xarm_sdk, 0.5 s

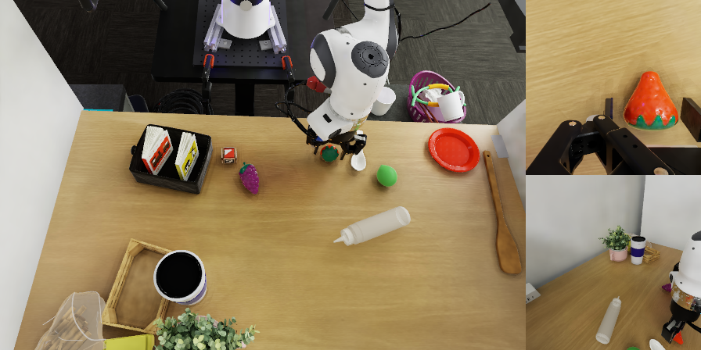R 485 218 20, -1 0 -100, 25 97 0, 66. Camera 949 -1 828, -44 5 -90, 1 100 5
arm.set_servo_cartesian([485.2, 218.4, 20.1, 179.9, -0.6, 165.6])
arm.set_gripper_position(639)

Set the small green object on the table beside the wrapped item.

arm.set_servo_cartesian([484.4, 216.1, 20.8, 180.0, -0.3, 165.7])
arm.set_gripper_position(632)
